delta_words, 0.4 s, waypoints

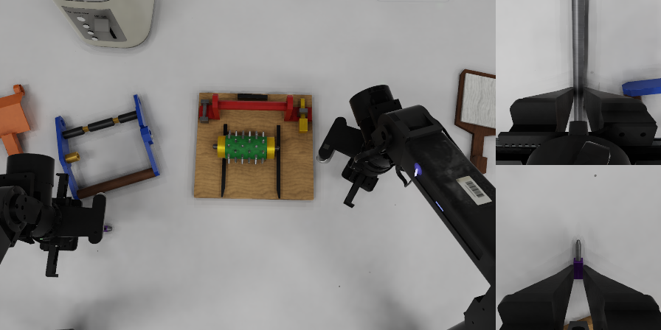R 216 743 168, 1 100 0, -52 0 -86, 10. L -319 745 62, -3 100 0, 3 0 100, 12. Camera 759, 0 97 24, 100 0 0

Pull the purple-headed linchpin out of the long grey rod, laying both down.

R down 3 away 1 tipaway 0 open 14 L away 2 tipaway 0 open 15
